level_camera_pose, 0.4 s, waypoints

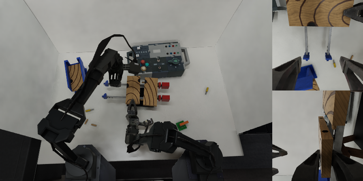R -25 896 312, 4 1 100, 2 100 -1, 16. L -99 771 390, 1 100 0, -6 0 -100, 67. Camera 1017, -1 92 39, 100 1 0
R494724328504501600502600499016 L475693347501600500494500400067

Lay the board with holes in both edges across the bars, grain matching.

R493727328504501600501600499000 L475693347500600500494500400067
